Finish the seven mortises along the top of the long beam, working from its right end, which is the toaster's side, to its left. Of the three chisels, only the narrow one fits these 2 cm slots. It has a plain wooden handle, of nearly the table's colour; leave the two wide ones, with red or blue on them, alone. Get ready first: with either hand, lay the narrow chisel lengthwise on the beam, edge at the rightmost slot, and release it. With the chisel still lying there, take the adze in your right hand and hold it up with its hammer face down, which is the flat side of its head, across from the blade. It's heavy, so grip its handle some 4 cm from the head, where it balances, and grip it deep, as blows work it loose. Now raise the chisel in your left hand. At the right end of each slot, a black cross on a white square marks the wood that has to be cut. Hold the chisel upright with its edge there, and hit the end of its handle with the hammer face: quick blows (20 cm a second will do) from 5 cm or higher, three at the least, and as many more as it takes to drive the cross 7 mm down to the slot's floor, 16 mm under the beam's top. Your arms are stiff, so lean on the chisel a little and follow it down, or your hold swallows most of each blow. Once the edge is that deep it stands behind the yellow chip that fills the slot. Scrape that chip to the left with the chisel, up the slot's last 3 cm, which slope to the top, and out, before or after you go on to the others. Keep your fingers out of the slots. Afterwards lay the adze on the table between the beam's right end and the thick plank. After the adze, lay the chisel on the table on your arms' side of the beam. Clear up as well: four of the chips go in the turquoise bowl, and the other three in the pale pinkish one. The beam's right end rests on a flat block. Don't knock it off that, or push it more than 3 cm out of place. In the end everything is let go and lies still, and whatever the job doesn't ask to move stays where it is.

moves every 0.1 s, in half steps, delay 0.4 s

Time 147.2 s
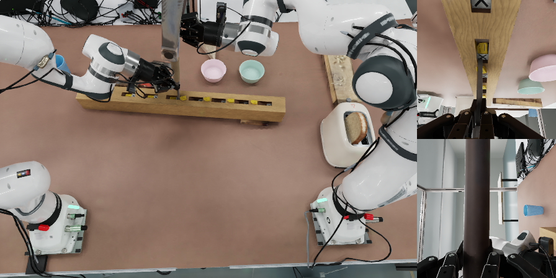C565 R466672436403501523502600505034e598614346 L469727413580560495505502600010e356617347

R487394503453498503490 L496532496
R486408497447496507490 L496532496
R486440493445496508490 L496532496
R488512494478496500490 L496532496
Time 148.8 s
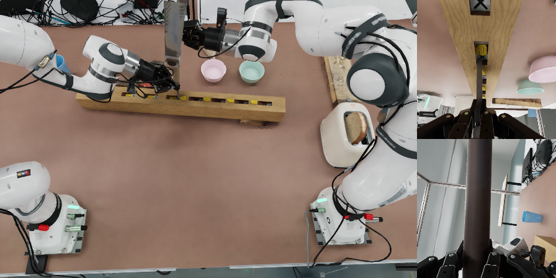C565 R466675438403497523501599514034e597616348 L469728414580560495505502600010e356618348

R488582496509496491490 L496528496
R490616502532496485490 L496528496
R489628504544496484490 L496528496
R487624507549496487490 L496528496
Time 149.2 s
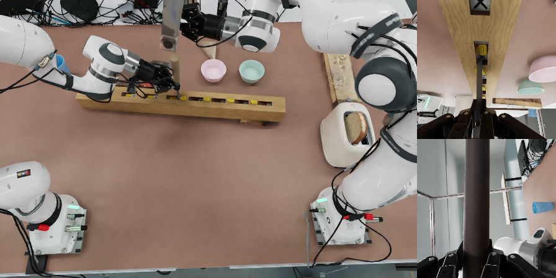C565 R466663438403497525495599490034e599613344 L469728414580560495505502600010e356618348

R487616507551498488490 L496528496
R486534506521498495490 L496528496
R487488504492500494490 L496524496
R489446504469500495490 L496522494
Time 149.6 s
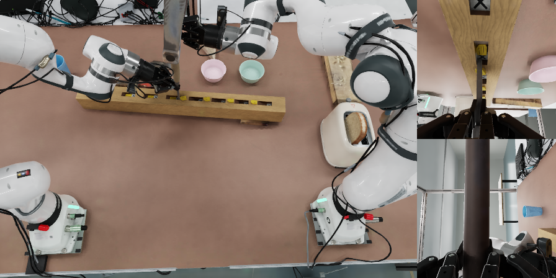C565 R466676437403500524501600505034e598615346 L469728414580560495505502600010e356618348

R487400503455500500490 L496522494
R487404498448498505490 L496522496
R486426493445496508490 L496522496
R487468491461494502490 L495522497
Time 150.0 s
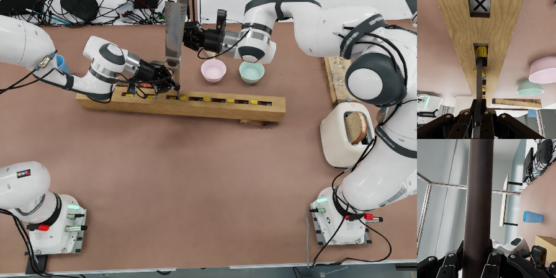C565 R466677438403496523499599513034e597617348 L469729414580560495505502600010e355618349

R489506495476494499490 L495522497
R490524502487496495490 L495522497
R491526504492496494490 L495522497
R491524504494496495490 L495522497
